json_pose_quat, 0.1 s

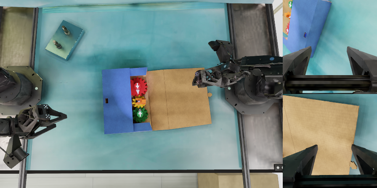R 18 -270 60, -3 36 -93, 7 -93 -36, 61. L -132 246 159, 5 -61 -79, -40 71 -58, 64. Camera -160 -29 823, 18 0 -98, 0 -100 0
{"right": {"position": [0.018, -0.270, 0.060], "rotation": [0.183, -0.982, -0.035, 0.009], "gripper": 0.061}, "left": {"position": [-0.132, 0.246, 0.159], "rotation": [0.042, 0.200, -0.925, 0.322], "gripper": 0.064}}

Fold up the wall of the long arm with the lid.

{"right": {"position": [0.024, -0.278, 0.061], "rotation": [0.185, -0.982, -0.035, 0.008]}}
